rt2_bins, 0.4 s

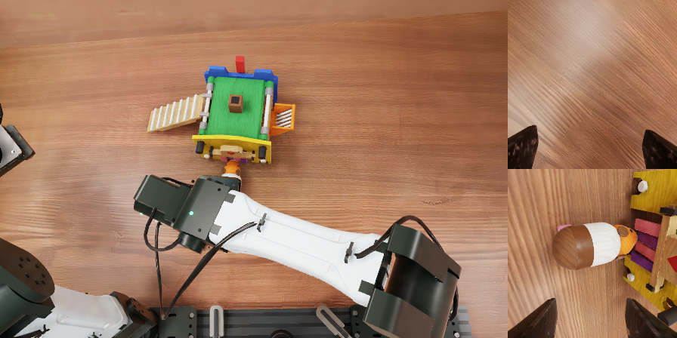R 229 86 117, 44 -5 -90, 89 -10 44, 46. L 293 485 152, 20 16 -97, 64 -77 0, 72. Camera 50 10 786, 33 3 -94, -1 -100 -4

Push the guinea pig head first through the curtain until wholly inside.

0 125 128 122 171 126 44 161 128 128 128 128 128 128 54
